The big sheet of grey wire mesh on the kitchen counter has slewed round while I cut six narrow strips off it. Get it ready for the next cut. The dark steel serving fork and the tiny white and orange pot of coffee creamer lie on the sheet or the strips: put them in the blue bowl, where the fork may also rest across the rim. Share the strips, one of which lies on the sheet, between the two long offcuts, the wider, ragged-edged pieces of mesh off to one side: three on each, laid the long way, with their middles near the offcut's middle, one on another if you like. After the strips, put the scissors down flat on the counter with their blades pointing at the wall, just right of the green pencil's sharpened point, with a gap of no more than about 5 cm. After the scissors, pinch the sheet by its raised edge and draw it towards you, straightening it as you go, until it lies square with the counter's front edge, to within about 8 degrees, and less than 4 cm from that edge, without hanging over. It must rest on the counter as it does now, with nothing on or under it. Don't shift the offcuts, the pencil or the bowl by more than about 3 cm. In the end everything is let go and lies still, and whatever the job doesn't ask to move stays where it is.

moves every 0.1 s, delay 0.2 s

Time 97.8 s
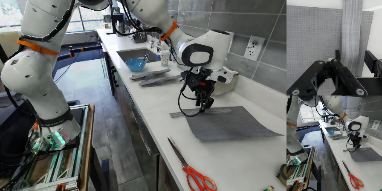C533 R563614380498600500493500600048e461490374

R506512499
R505511499
R505509499
R505508499
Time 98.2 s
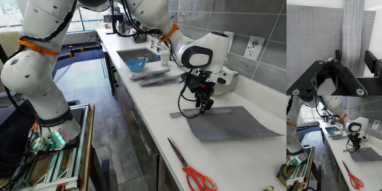C533 R564616379498600500493500600048e462491375

R505507500
R505507500
R504507499
R502505499
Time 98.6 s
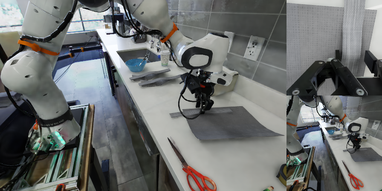C533 R564617380499600500492500600048e462491375

R501503499
hold
hold
R500498501
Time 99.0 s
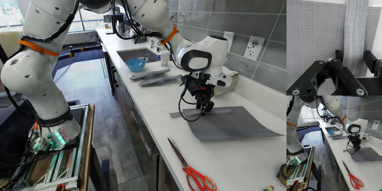C533 R565619379500600500492500600048e463492375

R499498501
R499498501
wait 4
R500498500500500500460
R500498500500500500460
R499498500500500500460
R499499500500500500465
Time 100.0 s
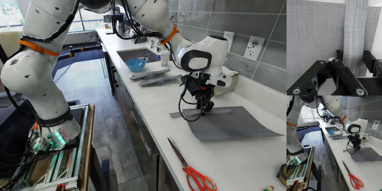C533 R565619379500600500492500600040e463492375

R499500500500500500467
R499500500500500500467
R499500500500500501467
hold
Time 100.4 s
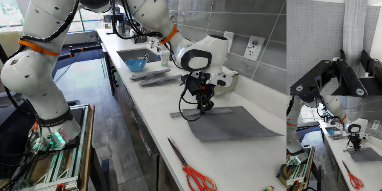C533 R565618379501600500492500600033e463492375

R499488500
R498476500
R494462505
R489452509
R477453522499499500490
R466459533
R452468548497499500490
